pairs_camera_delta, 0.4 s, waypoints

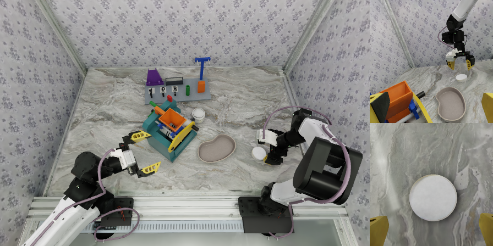R 345 112 852, -32 40 86, 24 -84 49, 83. L -102 85 639, 93 -35 10, 36 91 -21, 85. Camera 855, -1 -50 -86

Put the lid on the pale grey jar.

R: position x=-4 y=+4 z=+9 rotation rx=+0.0 ry=-0.4 rz=-0.7 grip=+1 | L: position x=+0 y=+0 z=+0 grip=+1
